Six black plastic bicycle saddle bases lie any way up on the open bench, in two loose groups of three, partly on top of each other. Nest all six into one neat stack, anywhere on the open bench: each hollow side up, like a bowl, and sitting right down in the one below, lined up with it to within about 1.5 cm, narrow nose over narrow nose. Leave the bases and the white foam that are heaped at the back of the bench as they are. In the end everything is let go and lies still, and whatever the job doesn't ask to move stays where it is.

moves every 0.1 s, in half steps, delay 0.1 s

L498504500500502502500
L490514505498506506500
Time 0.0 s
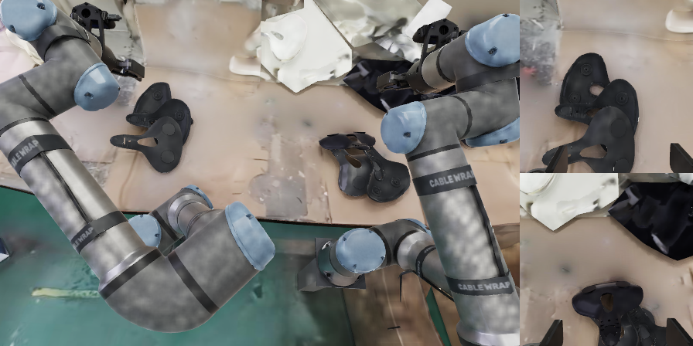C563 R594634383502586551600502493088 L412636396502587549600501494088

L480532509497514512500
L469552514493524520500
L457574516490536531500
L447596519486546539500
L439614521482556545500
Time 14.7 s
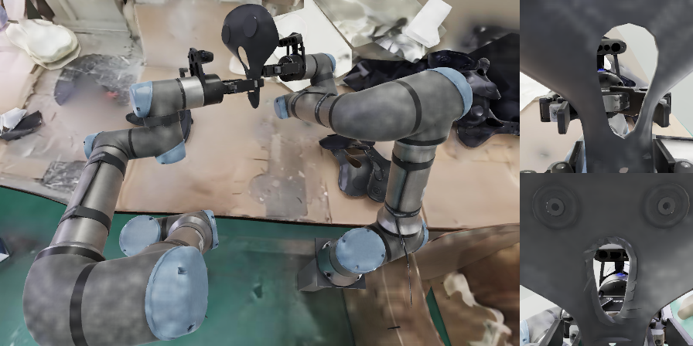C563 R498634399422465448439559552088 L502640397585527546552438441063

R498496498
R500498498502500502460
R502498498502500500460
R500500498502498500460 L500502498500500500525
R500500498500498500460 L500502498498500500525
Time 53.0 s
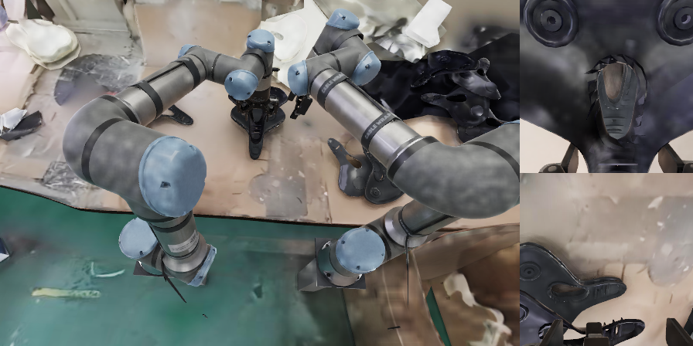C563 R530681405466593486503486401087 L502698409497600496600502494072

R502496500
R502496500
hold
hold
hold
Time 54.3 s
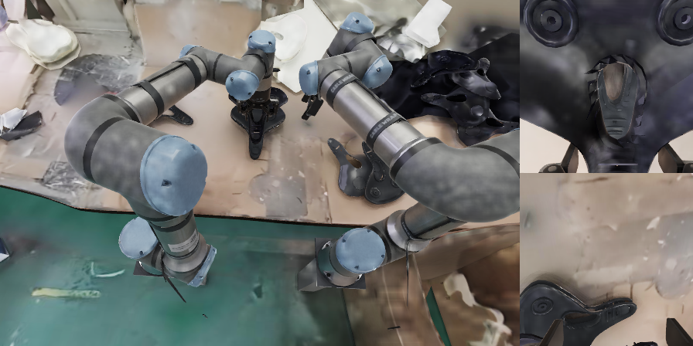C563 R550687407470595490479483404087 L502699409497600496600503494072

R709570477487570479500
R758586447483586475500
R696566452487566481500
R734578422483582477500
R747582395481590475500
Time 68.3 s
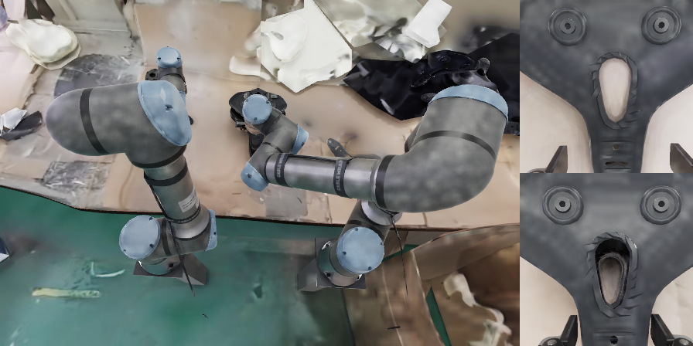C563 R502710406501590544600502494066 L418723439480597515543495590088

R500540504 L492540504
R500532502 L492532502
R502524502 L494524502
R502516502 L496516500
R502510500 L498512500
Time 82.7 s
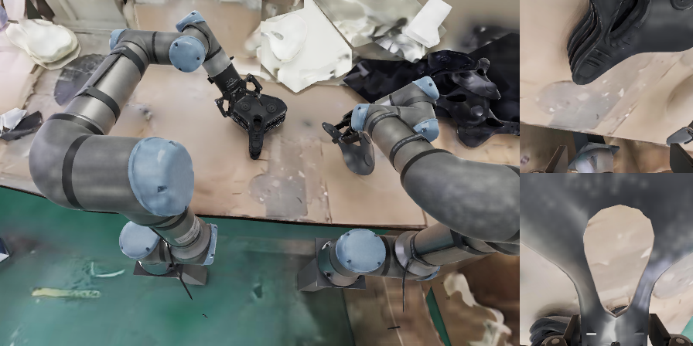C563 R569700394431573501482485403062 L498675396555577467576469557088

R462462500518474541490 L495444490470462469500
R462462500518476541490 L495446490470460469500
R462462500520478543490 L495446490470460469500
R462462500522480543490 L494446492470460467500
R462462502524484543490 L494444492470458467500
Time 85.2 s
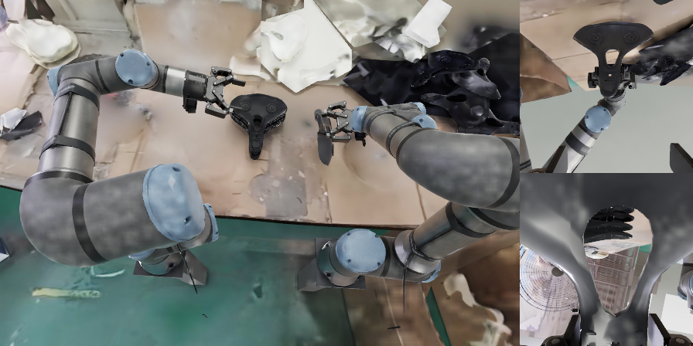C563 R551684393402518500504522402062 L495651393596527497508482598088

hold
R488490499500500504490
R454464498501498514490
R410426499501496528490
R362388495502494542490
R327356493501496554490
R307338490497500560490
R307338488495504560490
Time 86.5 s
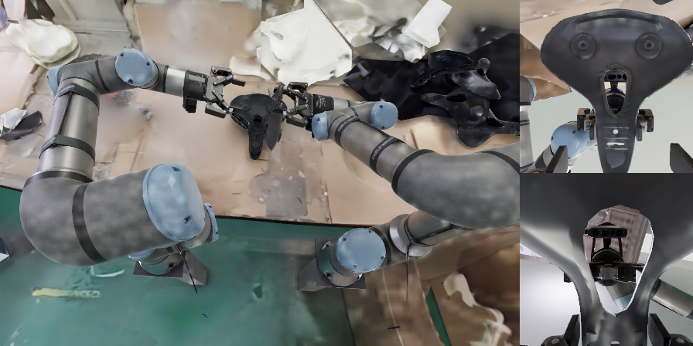C563 R510650392403475502493519402062 L494651393596527497508482598088

R480486497498502506490
R490494499
R496498498
hold
hold
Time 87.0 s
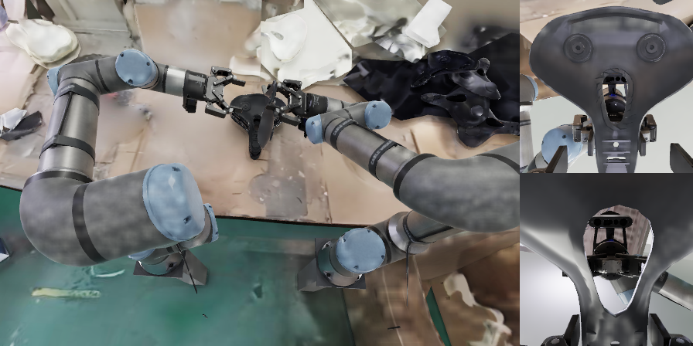C563 R508648392404472503492518402062 L494651393596527497508482598088

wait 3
R490498501 L510502501
R478494501 L520504501
R466490502 L530508500
R458486502 L536510500502500500500
R458486502 L536510498
R460486502 L536510498
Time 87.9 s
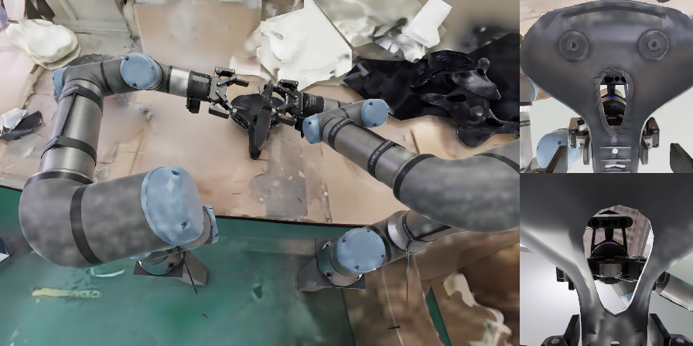C563 R504647391404473503492518402062 L498652393596527497508482598088

R468488504 L528508499
R476490503 L522506499
R484492503 L514504499
R490496503 L508502500
R494496502 L506500500500500500460
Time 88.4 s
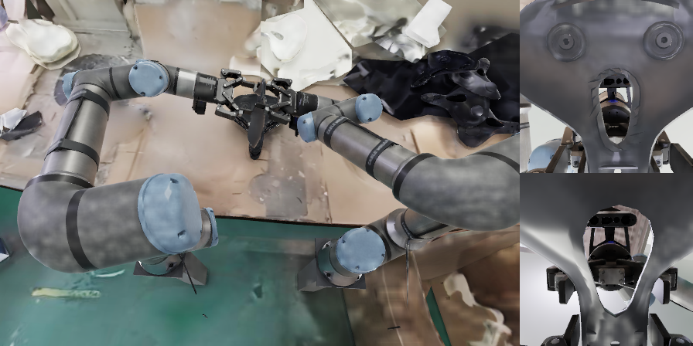C563 R500646392404473503492518402062 L502653393596527497508482598088

R496498502 L504500500500500500460
L502500500500500500460
hold
L500500500500500500460
L500500500500500500460
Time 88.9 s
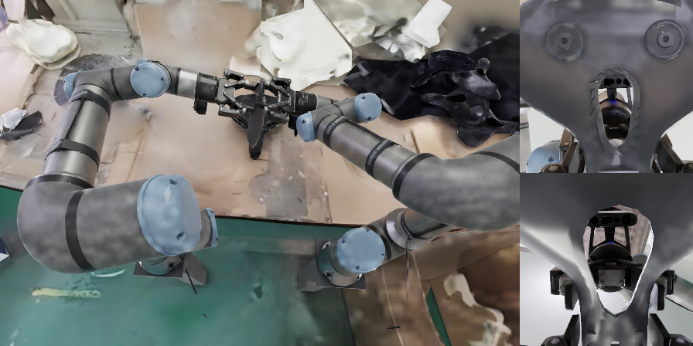C563 R499646392404473503492518402062 L502653393596527497508482598071

R500500500500500500526 L500500498500500500460
R502500500500500500526 L500500498500500500460
R508502500500500500526
R512502499500500500526
R524506499500500500525
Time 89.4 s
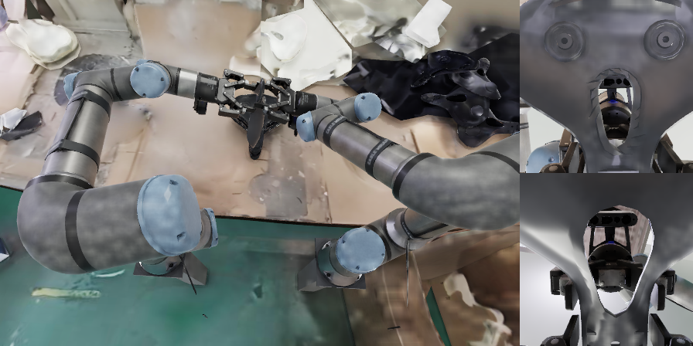C563 R499646392404472503492518402080 L502653393596527497508481598071

R534510498498500500508
R542514498
R546514498
R548512498500502500500 L500512504508512510490
R548508496500504500500 L500524508515522519490
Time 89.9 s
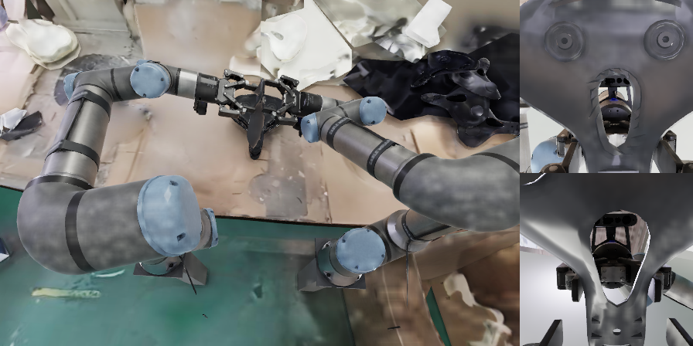C563 R505647392404472503492518402088 L502653393596527497508482598071

R546506496 L501532512523534527490
R546502496500506500500 L501536514528540533490
R542502496 L501538514530544537490
R540500496 L501536514532544538490
R536500496500504500500 L501534512534544538490
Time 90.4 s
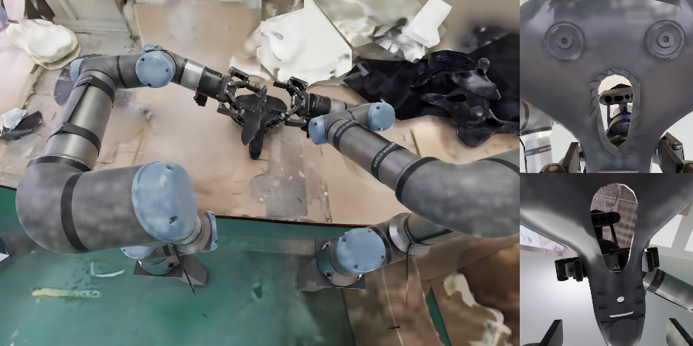C563 R511647391404472505490518402088 L502658394589543484530472591071

R534500496 L501532512534544538490
R530500496 L501530512534544538490
R528500497500504500500 L499528512536544538490
R526502497 L499526512536544538490
R524502497 L499524512536544538490
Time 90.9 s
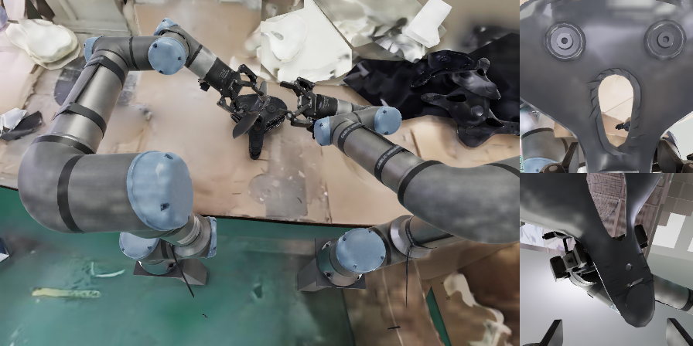C563 R515647391404472507488518402088 L502663395573563475555466576071

R522502497 L499522510538544540490
R522502497 L499520510538542538490
R520500497 L499518510540542538490
R518500495 L499516510540540538490
R516500495 L499514510542540538490
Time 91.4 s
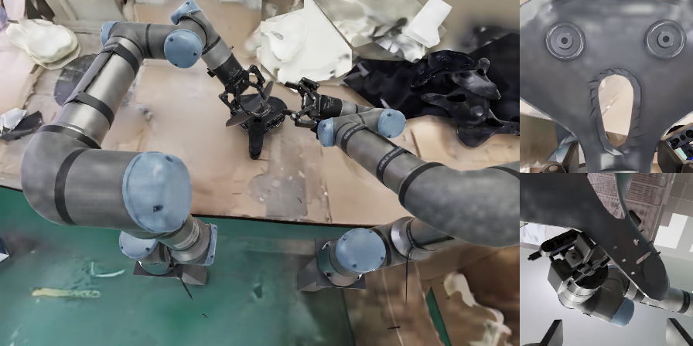C563 R518647391404472508487518402088 L502666396553581474577467554071

R516502495 L499514510542540538490
R514502497 L499512510544538538490
R514502497 L499510510544538536490
R512502497 L501506510535528528490
R510502497 L501504510533526524490
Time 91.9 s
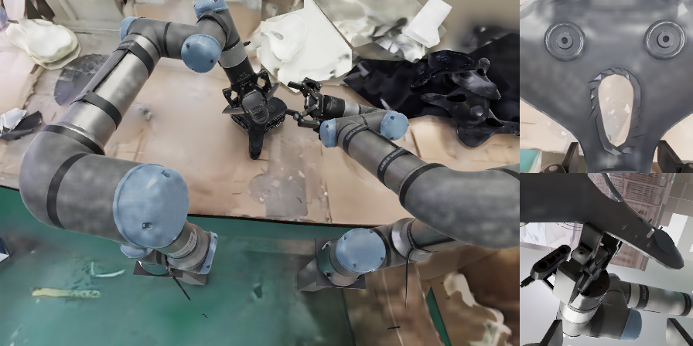C563 R520647391404472508487518402088 L501668397532594485592474530071

R510502497 L500506508531524524490
R510502497 L500506506529522523490
R510502497 L500506506531522522490
R510502497 L500506506531522522490
R510502497 L500506506533522522490
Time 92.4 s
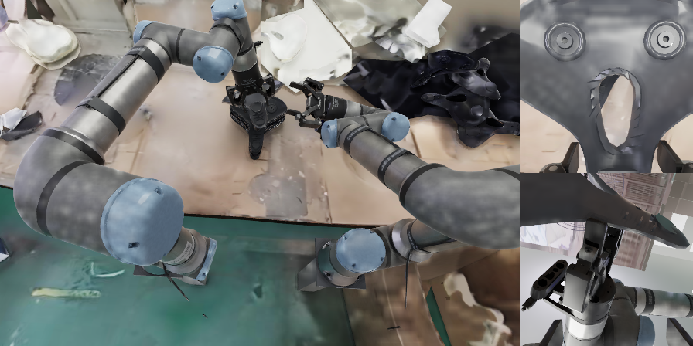C563 R522647391404472508487518402088 L501669398519598497597482516071

R510502497 L500506506531520520490
R510502497 L500506506531518518490
R510502497 L500506506529516517490
R510502497 L500506506525514515490
R510502497 L500506506521510513490
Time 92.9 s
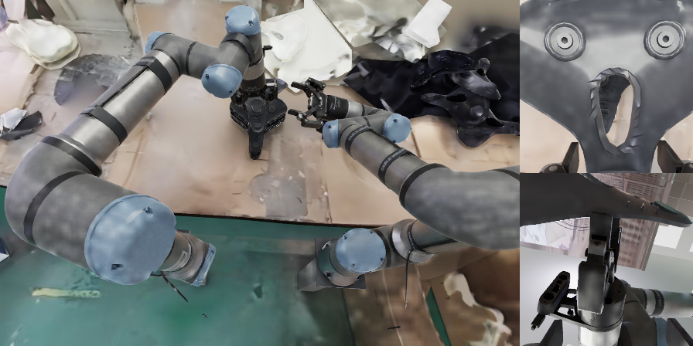C563 R523647391404472508487518402088 L501671399509599511599490504071

R510502497 L500506504517508511490
R508502498 L500506504512506507490
R506502498 L502504502508504504490
R504502498
R504502498
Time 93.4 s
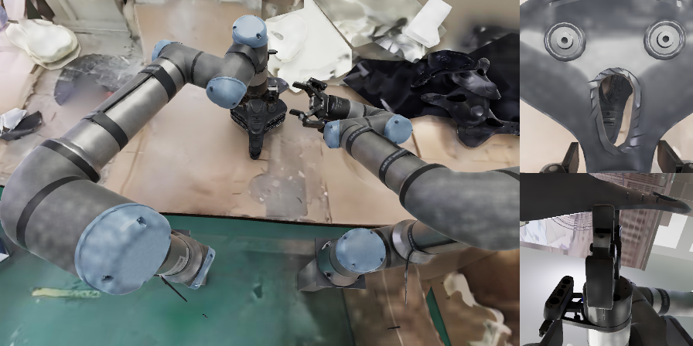C563 R524647391404472508487518402088 L501671400505598518600495500071

R502502500
hold
hold
hold
hold
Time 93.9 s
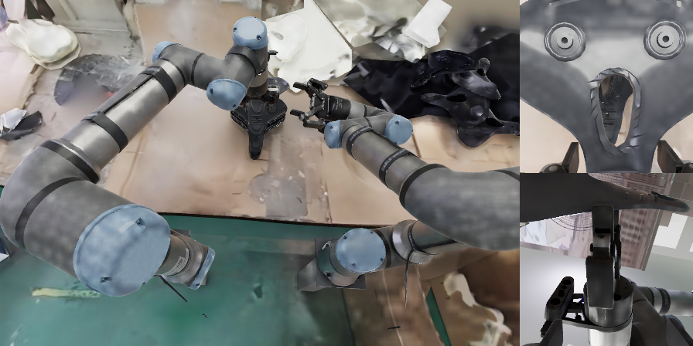C563 R524647390404472508487518402088 L501672400506598519600494499071

L500510504504500502490
L501522510506502504490
L503532514510502505490
L503540516512504505490
L503544518512504507490
L503546518512504507490
L503546518512504507490
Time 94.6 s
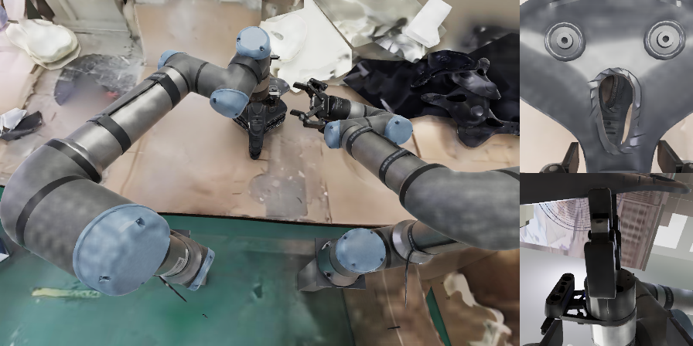C563 R524647390404472508487518402088 L502676402503597524600497497071

L503548518512504505490
L503548518512504505490
L503548516510504505490
L503548516510504505490
L503550514508502506490
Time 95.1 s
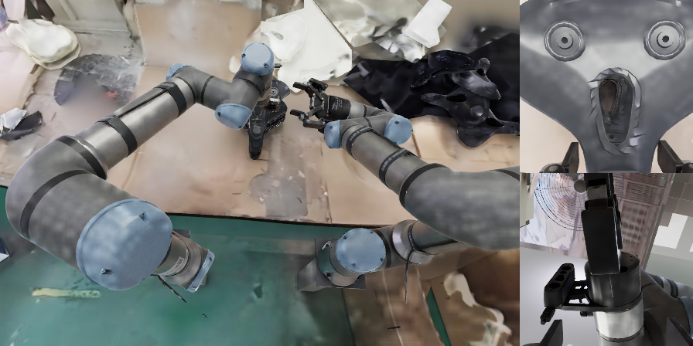C563 R524647391404472508487518402088 L502683404501595530600500495071

L503550514508502506490
L501550514508502504490
L501550512506502504490
L501550512506502504490
L501550510
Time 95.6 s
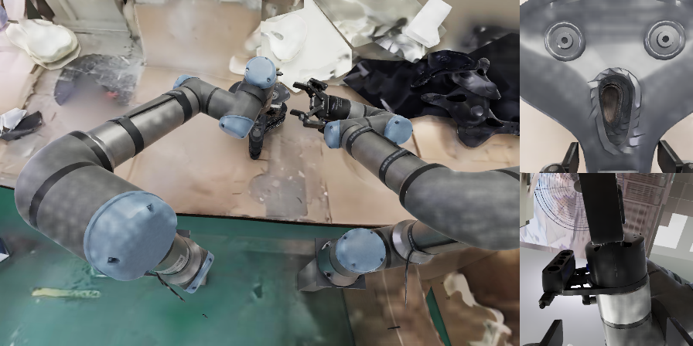C563 R524647391404472508487518402088 L503690406499594535600503494071

L498550508
L498550508
L498552506
L498552506
L496552506
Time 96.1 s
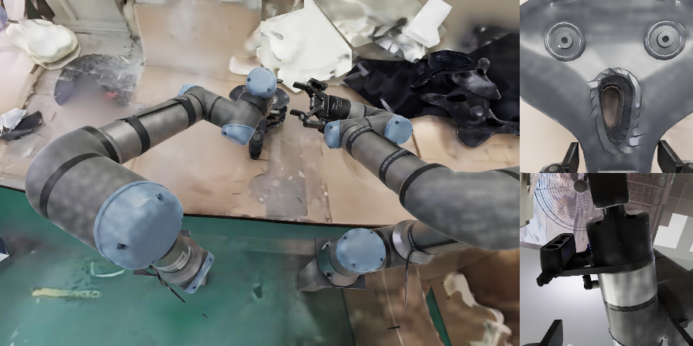C563 R524647391404472508487518402088 L503697407499593536600504494071

L496548506
L496544506
L498534504
L498526504
L498518502
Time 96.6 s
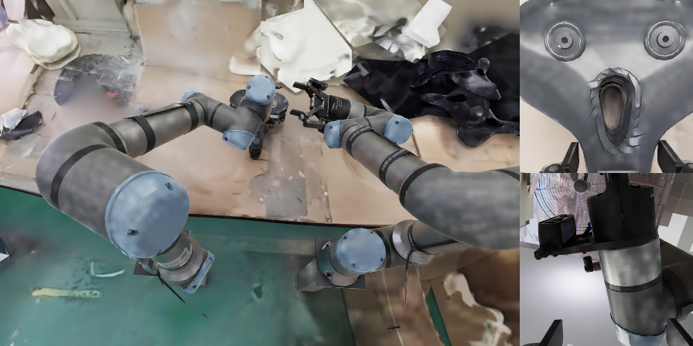C563 R524647391404472508487518402088 L502703408499593536600504494071

L498512502
L498508502500500500517
L498506500500500500517
L498504500500500500517
L498504500498500500517
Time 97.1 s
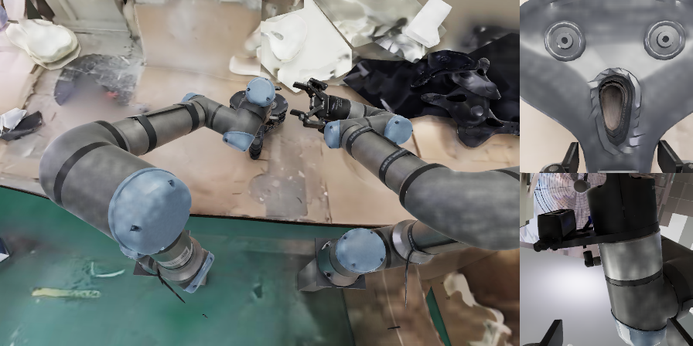C563 R524647391404472508487518402088 L502705408499593536600504494071

L500498498498500500516
L500492496
L502480492
L501466490
L501456486
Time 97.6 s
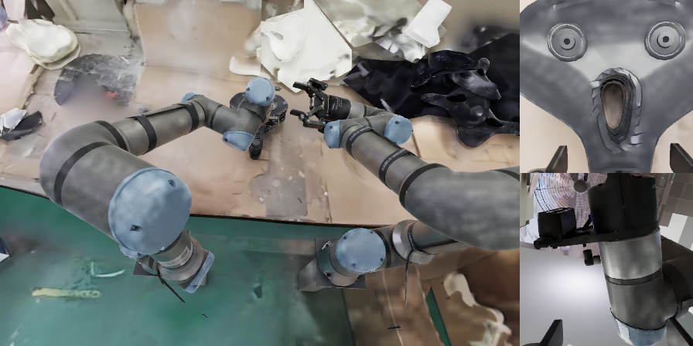C563 R524647390404472508487518402088 L502704408498594535600504494088

L503452484
L503450482
L503450482
L503448482
L503448482
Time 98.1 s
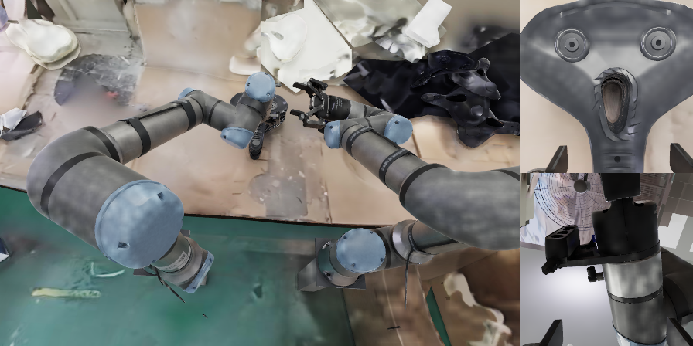C563 R524647390404472508487518402088 L502698405499594535600504494088

L501448482
L501448482
L501448482
L501448482
L503452484
